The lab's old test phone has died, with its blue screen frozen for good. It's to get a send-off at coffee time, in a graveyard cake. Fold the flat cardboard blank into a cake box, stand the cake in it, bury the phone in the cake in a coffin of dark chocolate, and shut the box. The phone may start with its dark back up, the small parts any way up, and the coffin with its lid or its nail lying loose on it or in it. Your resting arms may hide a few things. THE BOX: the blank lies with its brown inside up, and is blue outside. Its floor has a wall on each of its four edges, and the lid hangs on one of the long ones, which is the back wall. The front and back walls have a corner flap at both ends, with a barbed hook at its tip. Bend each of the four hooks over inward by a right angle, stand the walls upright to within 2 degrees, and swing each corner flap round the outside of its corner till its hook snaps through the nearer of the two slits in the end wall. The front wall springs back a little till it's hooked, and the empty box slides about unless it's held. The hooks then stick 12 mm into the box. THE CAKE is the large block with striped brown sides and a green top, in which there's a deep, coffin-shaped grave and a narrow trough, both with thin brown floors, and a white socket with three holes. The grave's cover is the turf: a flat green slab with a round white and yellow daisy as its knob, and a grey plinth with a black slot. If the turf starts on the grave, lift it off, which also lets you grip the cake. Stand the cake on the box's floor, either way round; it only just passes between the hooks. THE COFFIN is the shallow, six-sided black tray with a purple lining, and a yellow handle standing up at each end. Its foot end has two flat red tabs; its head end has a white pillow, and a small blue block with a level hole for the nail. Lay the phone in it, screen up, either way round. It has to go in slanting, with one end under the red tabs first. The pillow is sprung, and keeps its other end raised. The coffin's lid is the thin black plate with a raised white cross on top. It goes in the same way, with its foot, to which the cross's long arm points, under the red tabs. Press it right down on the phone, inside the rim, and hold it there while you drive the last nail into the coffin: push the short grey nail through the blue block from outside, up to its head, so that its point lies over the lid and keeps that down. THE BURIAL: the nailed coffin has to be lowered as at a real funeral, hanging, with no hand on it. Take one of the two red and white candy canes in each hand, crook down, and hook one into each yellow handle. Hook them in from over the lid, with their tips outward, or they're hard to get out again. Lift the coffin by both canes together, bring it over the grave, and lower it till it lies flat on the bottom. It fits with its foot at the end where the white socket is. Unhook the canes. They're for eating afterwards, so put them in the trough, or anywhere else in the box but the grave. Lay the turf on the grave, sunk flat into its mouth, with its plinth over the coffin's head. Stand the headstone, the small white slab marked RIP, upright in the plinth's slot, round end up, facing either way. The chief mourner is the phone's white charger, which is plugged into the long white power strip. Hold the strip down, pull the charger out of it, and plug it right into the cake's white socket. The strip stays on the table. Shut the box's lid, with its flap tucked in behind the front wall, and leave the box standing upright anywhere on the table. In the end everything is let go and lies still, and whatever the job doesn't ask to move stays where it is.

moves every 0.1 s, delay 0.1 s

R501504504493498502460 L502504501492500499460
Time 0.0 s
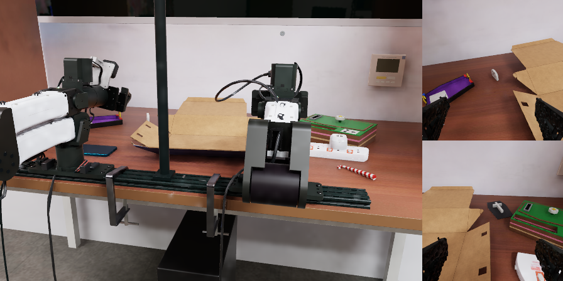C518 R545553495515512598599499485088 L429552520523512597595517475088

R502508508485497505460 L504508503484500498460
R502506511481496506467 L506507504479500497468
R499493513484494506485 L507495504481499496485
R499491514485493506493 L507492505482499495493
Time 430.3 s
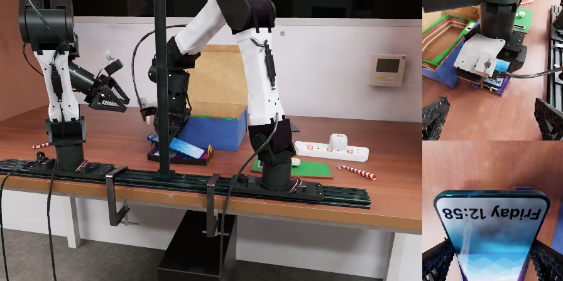C518 R471583493485599503523500597075 L444556490584554510511501401087

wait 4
R504500500501500498490
R506501499
R509501499
R509499499
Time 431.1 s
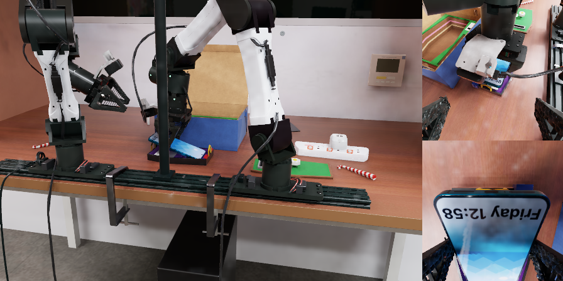C518 R472584493486599503523500597075 L444556490584554510511501401087

R508497499501500499490
R511497498
R510497499
R508497499
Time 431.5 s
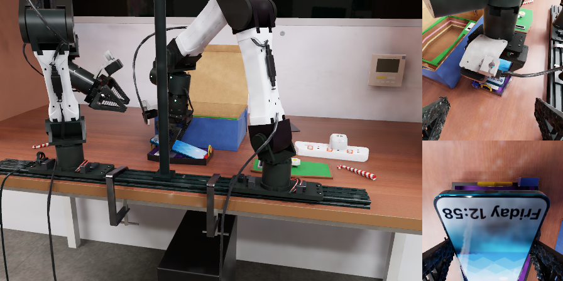C518 R474585492487599503523500597075 L444556490584554510511501401087

R506496501
R506496501
R506496501
R506496501
R506496501
R506496501
R504495501
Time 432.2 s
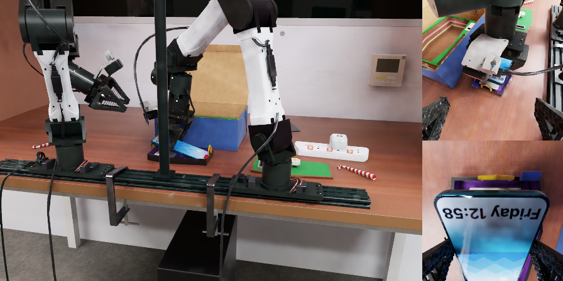C518 R475585491488599503523500597075 L444556490584554510511501401087

R501495502
R499495502
R499495501
R499495501
R499495501
R499495501
R499495502
R499495502
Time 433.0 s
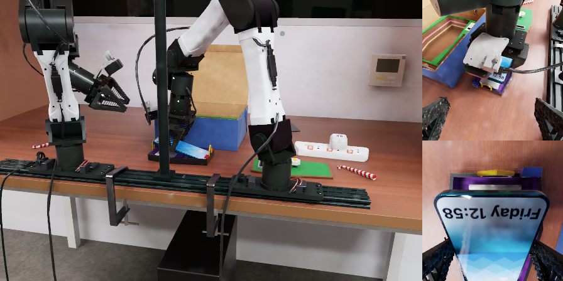C518 R475585491488599503523500597075 L444556490584554510511501401087

R499496501
R498497501
R498497501
R498497501
R498497501
R498497501
R498497501
R498497501
R498497501
R498497501
R498498501
R498498501
R498502501499500497490
R497505501498500493490
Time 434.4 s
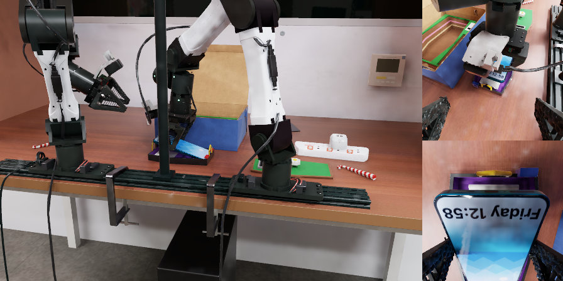C518 R476584491488599504523499597075 L444556490584554510511501401087

R495508503498500490490
R493514505498500488490
R494515503498501491490
R497515503499501491490
